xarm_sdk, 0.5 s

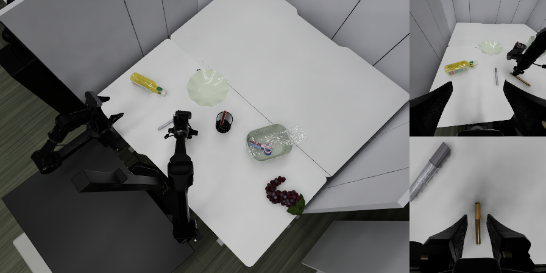R 282 52 43, -2 -2 -100, 69 -72 0, 37. L 100 308 250, 85 -2 -53, 0 -100 3, 100. Camera 77 -315 1392, 20 21 -96, 75 -66 1
right.set_servo_cartesian([281.7, 52.0, 43.4, 179.7, 1.6, 43.7])
right.set_gripper_position(318)
left.set_servo_cartesian([100.0, 308.4, 249.5, 176.4, -57.7, 2.9])
left.set_gripper_position(850)

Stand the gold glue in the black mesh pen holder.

right.set_servo_cartesian([281.8, 53.4, 11.9, 179.7, 2.0, 43.6])
right.set_gripper_position(283)
left.set_servo_cartesian([100.1, 308.2, 249.8, 176.3, -57.7, 3.0])
